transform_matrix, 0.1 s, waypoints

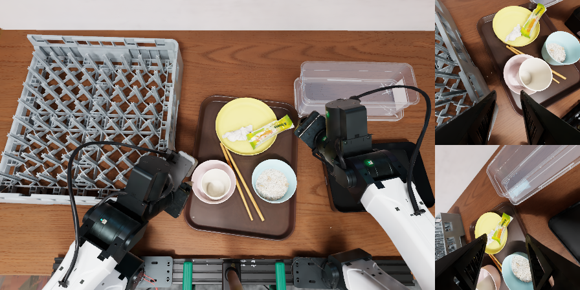R 329 -189 162, 63 6 -77, -46 -77 -44, 62. L 204 119 134, 48 -36 -80, -54 -84 6, 37. Camera 63 34 791, 34 1 -94, 0 -100 -1
right matrix: 0.619 -0.465 0.633 0.329 -0.636 -0.770 0.057 -0.189 0.461 -0.438 -0.772 0.162; gripper: 0.062
left matrix: 0.693 -0.540 0.478 0.204 -0.402 -0.840 -0.365 0.119 0.598 0.061 -0.799 0.134; gripper: 0.037

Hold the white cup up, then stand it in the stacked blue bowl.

right matrix: 0.483 -0.715 0.506 0.345 -0.731 -0.647 -0.217 -0.134 0.482 -0.265 -0.835 0.157
left matrix: 0.658 -0.576 0.485 0.209 -0.411 -0.815 -0.409 0.110 0.631 0.069 -0.773 0.149; gripper: 0.036
